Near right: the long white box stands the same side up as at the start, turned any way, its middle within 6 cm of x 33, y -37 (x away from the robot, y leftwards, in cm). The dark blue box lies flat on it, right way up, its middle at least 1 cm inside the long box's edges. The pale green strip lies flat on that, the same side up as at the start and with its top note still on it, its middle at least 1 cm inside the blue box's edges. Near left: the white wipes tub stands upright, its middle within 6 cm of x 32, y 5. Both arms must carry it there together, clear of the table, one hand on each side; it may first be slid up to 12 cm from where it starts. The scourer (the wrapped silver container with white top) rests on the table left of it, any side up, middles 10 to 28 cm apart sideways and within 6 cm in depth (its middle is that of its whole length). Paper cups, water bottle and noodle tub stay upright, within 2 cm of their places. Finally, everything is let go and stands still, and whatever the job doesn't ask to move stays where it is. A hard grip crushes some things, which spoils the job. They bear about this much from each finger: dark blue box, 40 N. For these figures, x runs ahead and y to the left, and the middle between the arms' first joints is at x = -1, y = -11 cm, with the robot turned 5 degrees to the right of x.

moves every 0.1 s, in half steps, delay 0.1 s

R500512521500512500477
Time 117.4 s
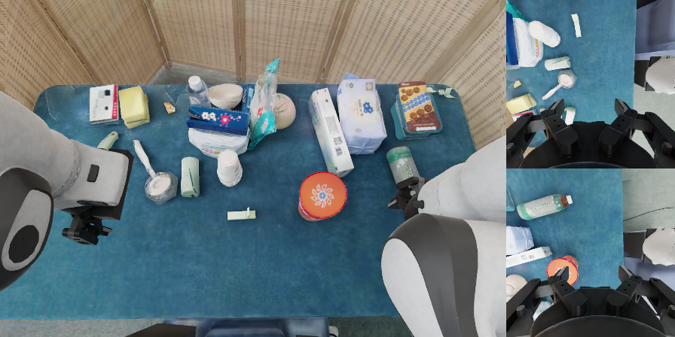C569 R567634273501600499492499400085e558550156 L441632285499600504492503400085e433551164

R500524539500522500477
R499538564500536500481
R498552582497544501490
R497544572497538501500
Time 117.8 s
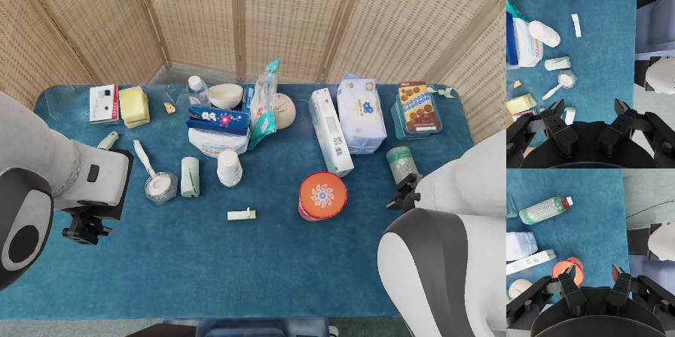C569 R567637278502600501480501402062e558548161 L441632285499600504492503400085e433551164

R497546581496540502500
R497546589496544502500
R496536574496536502500
R498542580496540502500
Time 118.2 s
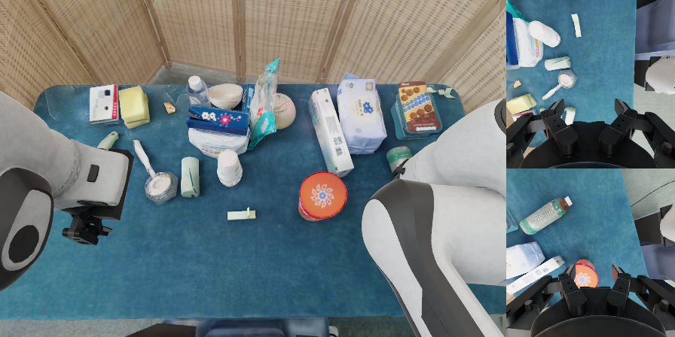C569 R567643286502600501464501407062e557544171 L441632285499600504492503400085e433551164

R496546586496544502500
R496538574498536503500
R495544580498538503500
R495548588498544503500
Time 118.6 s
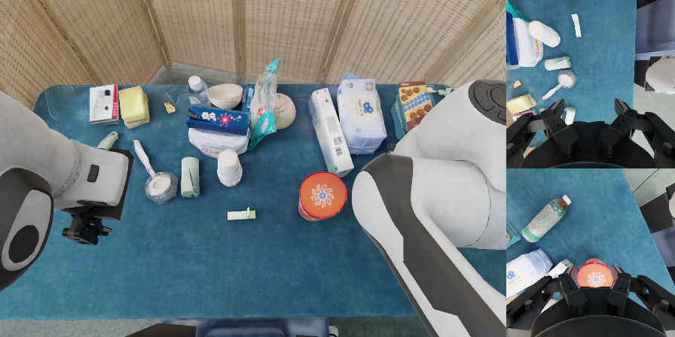C569 R567648296501600500447501415062e557542185 L441632285499600504492503400085e433551164

R495540576498536503500
R494546582496540502500
R495550588498544503500
R497542577499536502500
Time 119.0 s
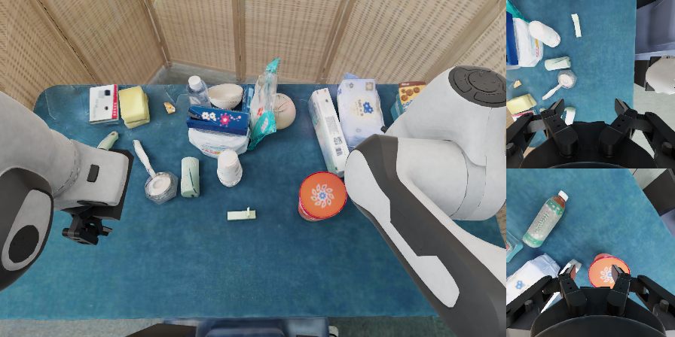C569 R566653306501600500432501427062e559542196 L441632285499600504492503400085e433551164

R498548582499538502500
R500552588497542501500
R500544576497536501500
R502548584498538499500
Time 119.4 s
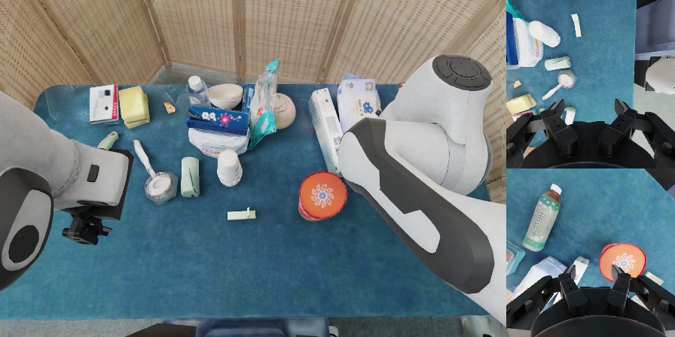C569 R566659315499600500419500441062e560544207 L441632285499600504492503400085e433551164

R503552590498542499500
R504544576499534497500
R503546578498534499500
R502546575499532497500
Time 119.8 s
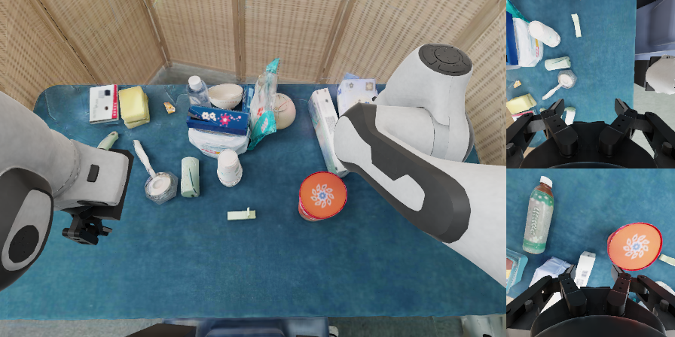C569 R566664324499600500410499456062e562546218 L441632285499600504492503400085e433551164

R502542573499532497500
R500538563499526497500
R500534556499522497500
R499530550499518497500
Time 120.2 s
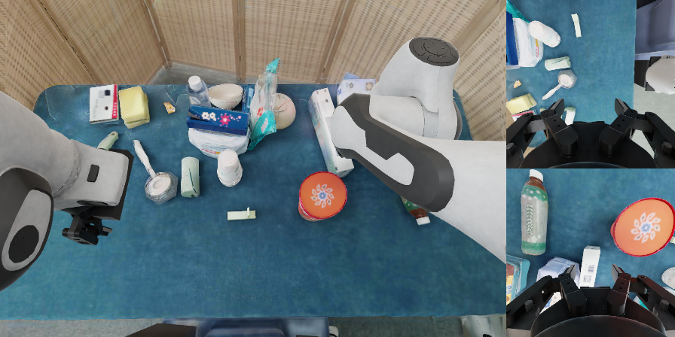C569 R566667330499600500406499467062e563549224 L441632285499600504492503400085e433551164

R499526546499516497500
R499524541499516497500
R501524538499514497500
R502524536499514497500
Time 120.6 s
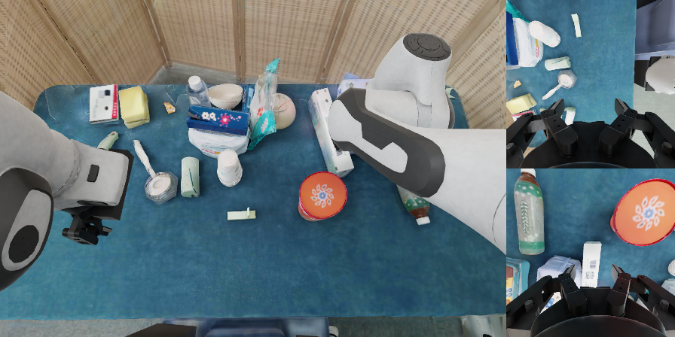C569 R566670334499600500403499475062e564551229 L441632285499600504492503400085e433551164

R502524536499512497500
R504522533499510497500
R504520528500508496500
R505516524500506496500
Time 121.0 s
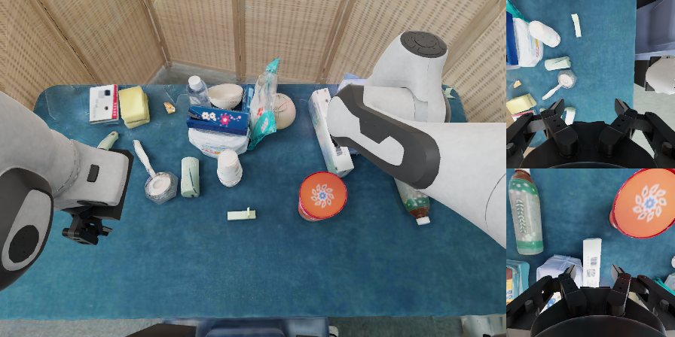C569 R565671336498600500402498479062e564552231 L441632285499600504492503400085e433551164

R504514521
R503512518
R504512516
R504514516
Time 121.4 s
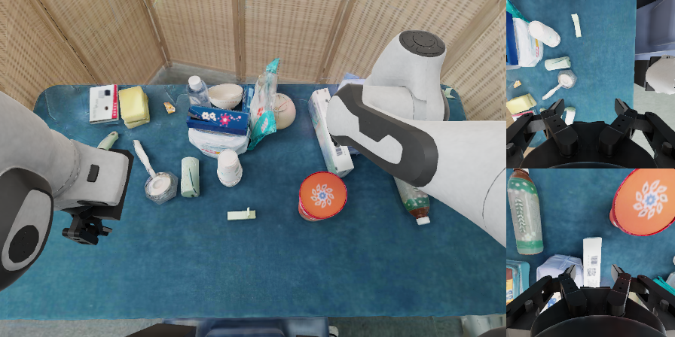C569 R566671337499600500402499480062e564553232 L441632285499600504492503400085e433551164

R503512515
R501510510
R500506507
hold
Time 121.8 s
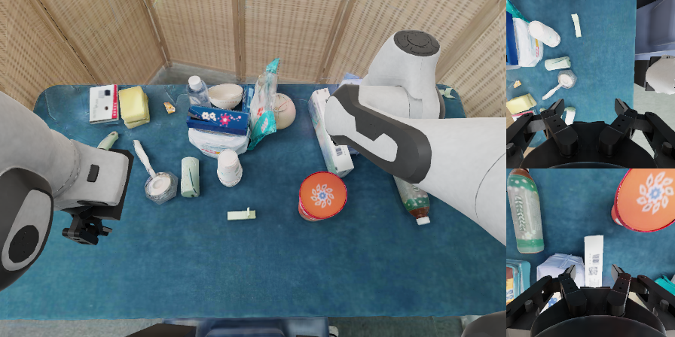C569 R566673339500600500402500481062e564554234 L441632285499600504492503400085e433551164

hold
R501496498
R500496496
R500496496
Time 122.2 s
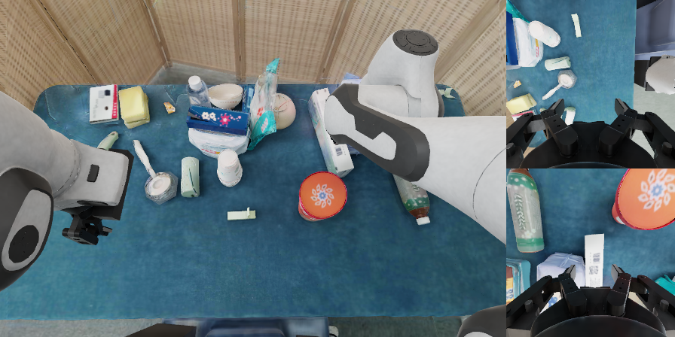C569 R566673340500600500402500481062e564554235 L441632285499600504492503400085e433551164

R500498496
R500498496
R500498496
R500498496
R500498496
R500512484
R503526471
R503554471
R502578476
R500570484
R500574493
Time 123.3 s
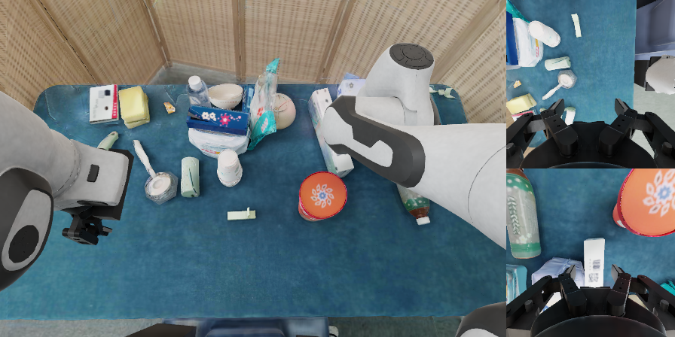C569 R566679337500600500402500481062e564555235 L441632285499600504492503400085e433551164

R499570497
R500566500
R500560500
R499552502
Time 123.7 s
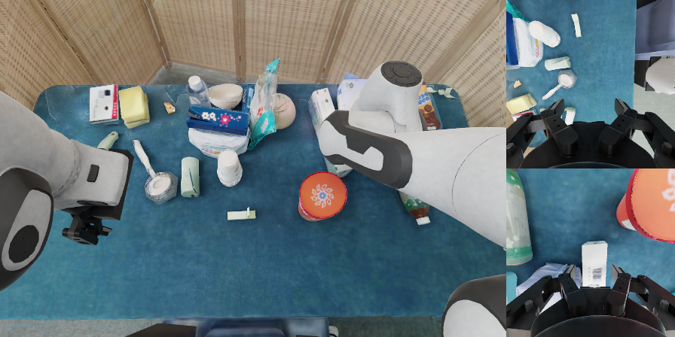C569 R566689336500600500402500480062e565558240 L441632285499600504492503400085e433551164

R499544502
R499536502
R499532502
R499530502
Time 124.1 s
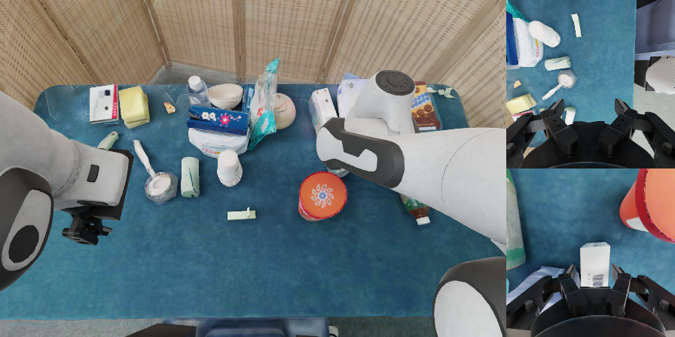C569 R566694336500600500402500480062e565560242 L441632285499600504492503400085e433551164

R499530502
R499530502
R499524502
R499518502
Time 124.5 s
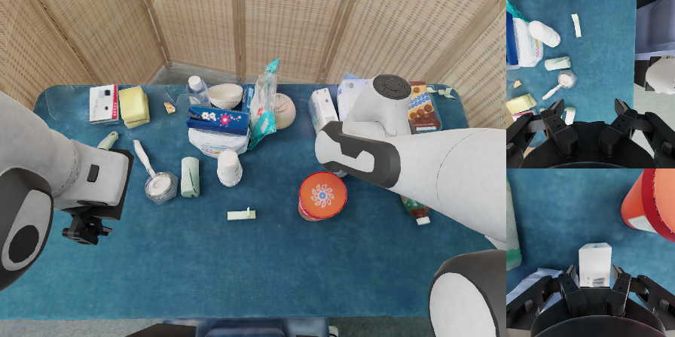C569 R566697335500600500402500480062e565561244 L441632285499600504492503400085e433551164

R501512503
R501510503
R501508503
R499508502
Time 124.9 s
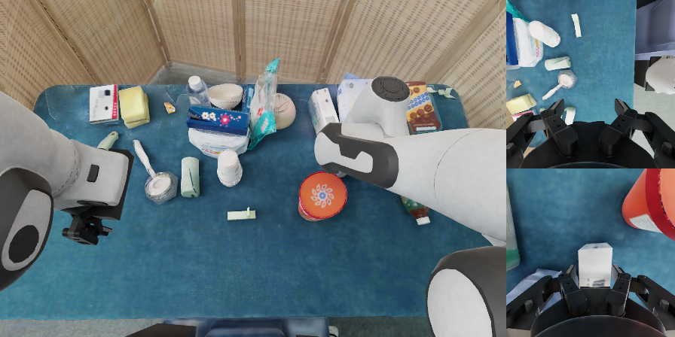C569 R566698336500600500402500481062e565562244 L441632285499600504492503400085e433551164

R499504502
hold
hold
hold
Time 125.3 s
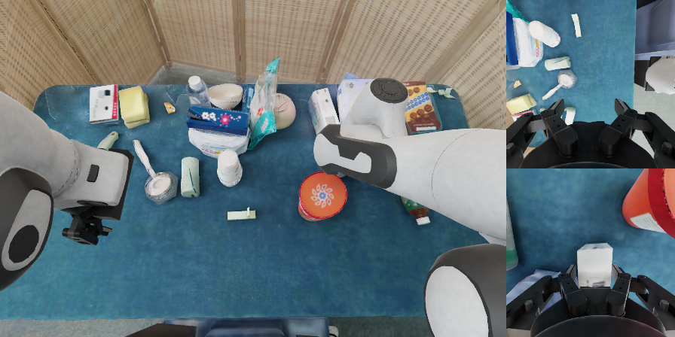C569 R566699336500600500402500481062e565562245 L441632285499600504492503400085e433551164

hold
R501498503499500502460
R501498503499500502460
R501498503499500502460
R500498500499500502460
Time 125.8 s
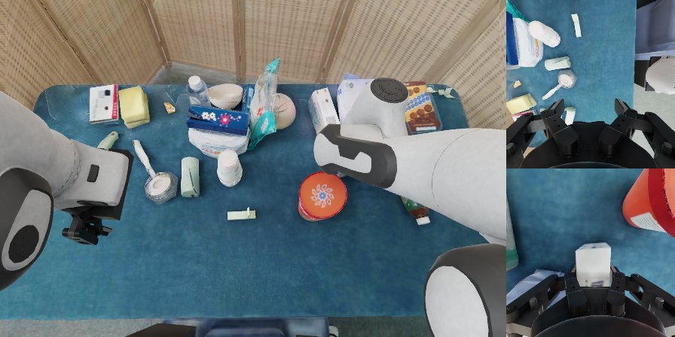C569 R566699336500600501402500481041e565562245 L441632285499600504492503400085e433551164

R501500498497500501460
R501500498497500501461
R499500497497500501461
R499500497497500501461
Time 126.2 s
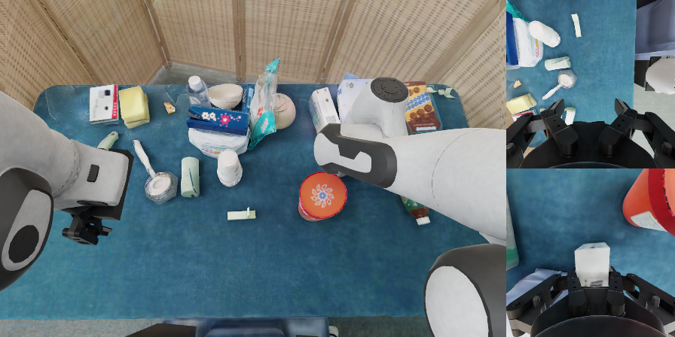C569 R566698336500600501402500481039e565562245 L441632285499600504492503400085e433551164

R498480496
R498462496
R494436494
R491410492
R489396491
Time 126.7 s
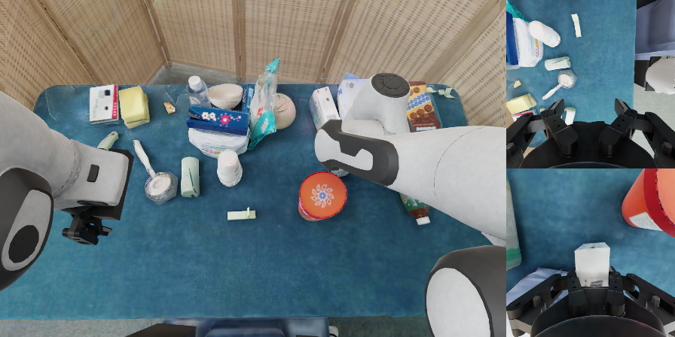C569 R567695336501600499402500481038e565561243 L441632285499600504492503400085e433551164

R486392487
R485418486
R483446485
R486472485
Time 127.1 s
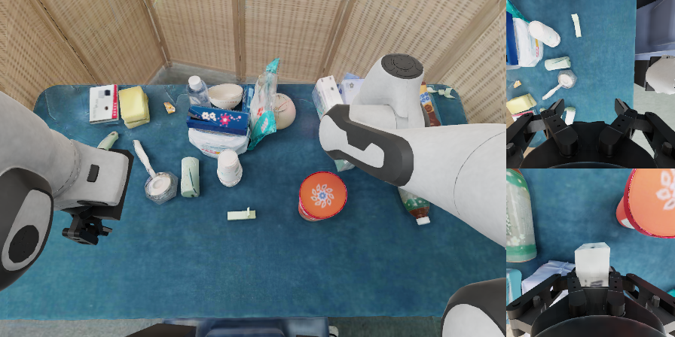C569 R567683337501600499402501481038e564557238 L441632285499600504492503400085e433551164

R486486485
R486490485
R486488485
R487488486
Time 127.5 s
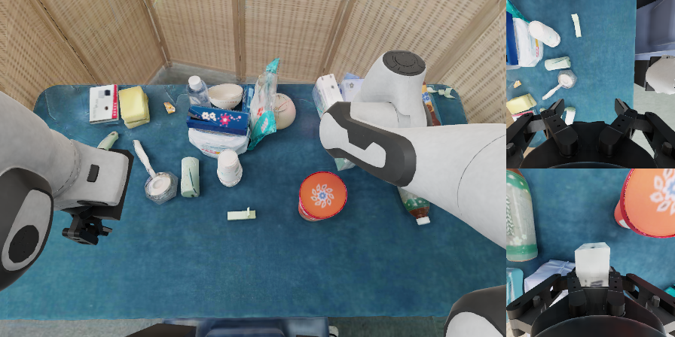C569 R566683336501600499402500481038e564556237 L441632285499600504492503400085e433551164

R493488489
R496490491
R501492494
R502498497
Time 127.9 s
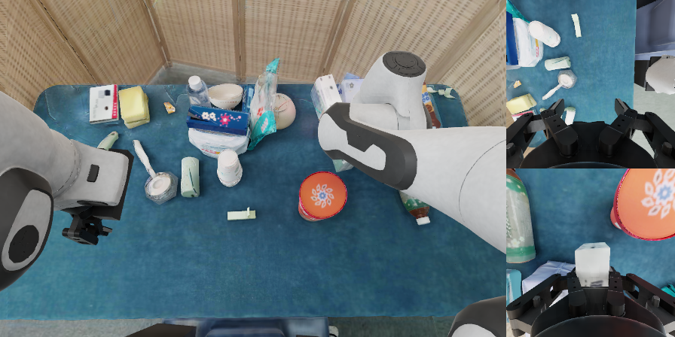C569 R565681335500600499402500482038e564555236 L441632285499600504492503400085e433551164

hold
R503502502
R502504504
R502502504
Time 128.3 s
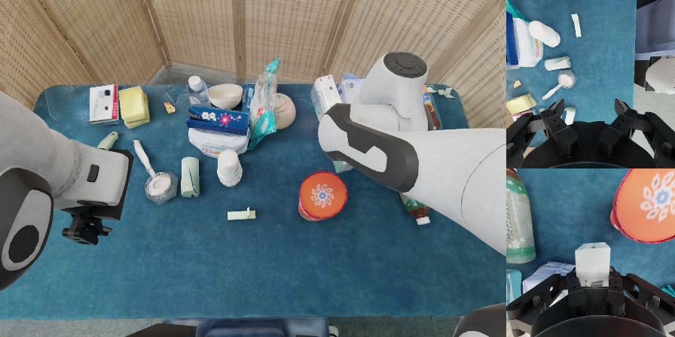C569 R564681334500600499402500481038e564554235 L441632285499600504492503400085e433551164

R502502504
R502502504
R502502504
R502502504
R502502504
R503480502500488500490
R502458501500474500490
R510438487500462500490
R514424471500454500490
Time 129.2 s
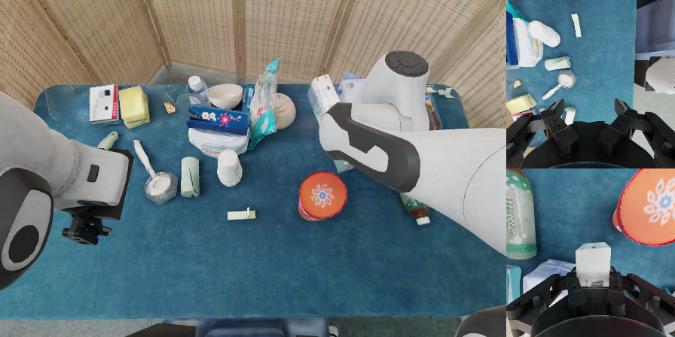C569 R565678334500600500404500471039e564553233 L441632285499600504492503400085e433551164

R524428447500448500490
R530438425500446500490
R531448407500446500490
R533454396500446500490
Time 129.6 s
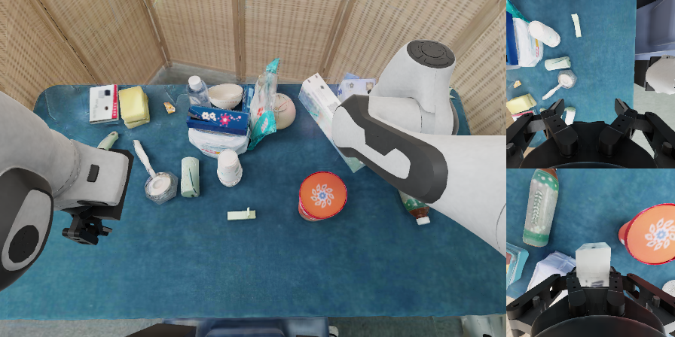C569 R570669329500600500416500446039e564549224 L441632285499600504492503400085e433551164

R532456394500446500490
R532456394500444500490
R532454394500444500490
R533454396500444500490
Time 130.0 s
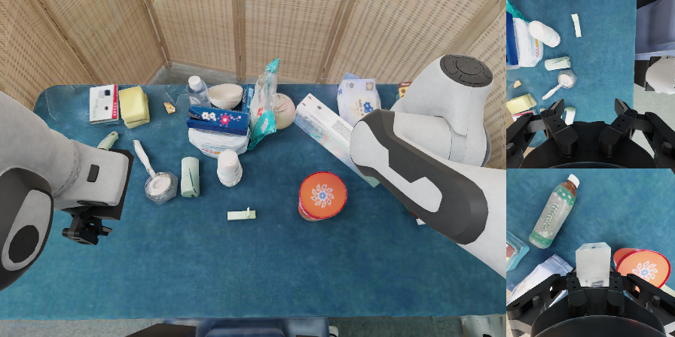C569 R575664316499600500434500425039e563545212 L441632285499600504492503400085e433551164

R535454396500446500490
R537456397500446500490
R534460397501446498490
R533466399501446498490
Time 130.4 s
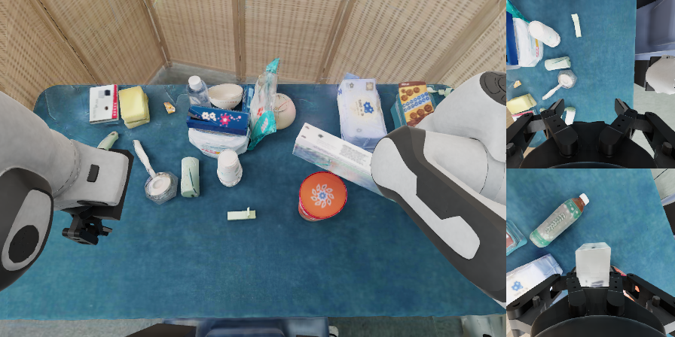C569 R581658303499600500458500409039e561542199 L441632285499600504492503400085e433551164

R528482405501446498490
R526496411499446497490
R524514419499446497490
R524528424499444497490
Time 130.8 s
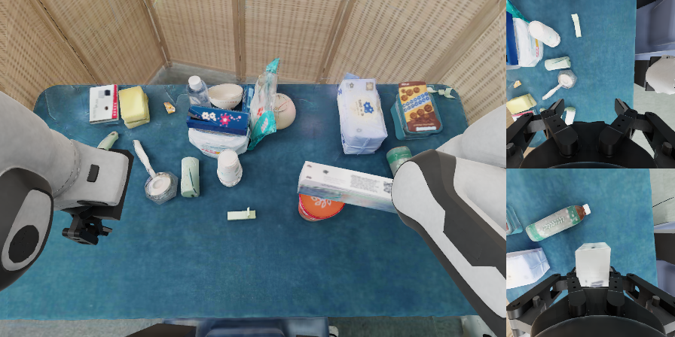C569 R585656293498600500481500402039e560542189 L441632285499600504492503400085e433551164

R520542433500444496490
R519550444501444494490
R514568457503456495490
R511582465503470495490
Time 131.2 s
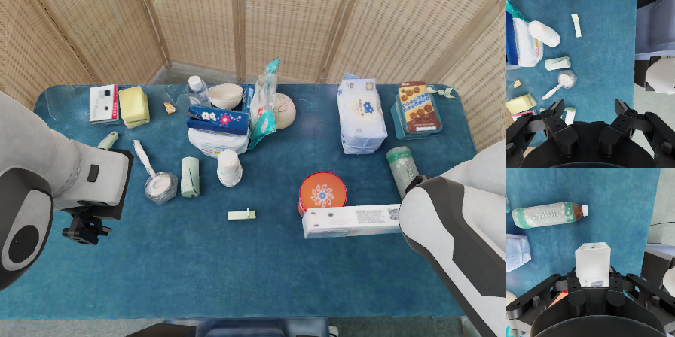C569 R588662284497600499508499400039e560542185 L441632285499600504492503400085e433551164

R508564479503482495490
R506574490501490494490
R505582499501494494490
R503596502500496496490
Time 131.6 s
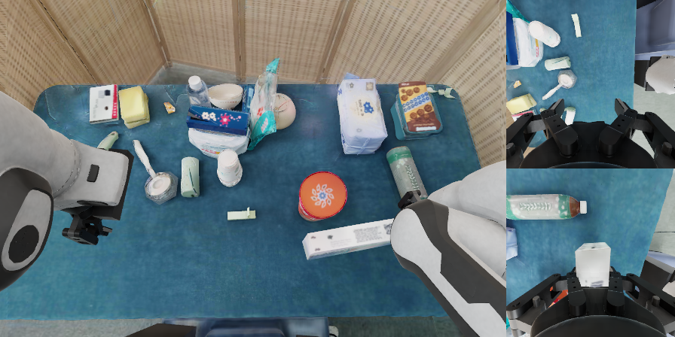C569 R589672280498600500517501401039e562542189 L441632285499600504492503400085e433551164

R503582502499496495490
R503584502
R504578505
R503574506
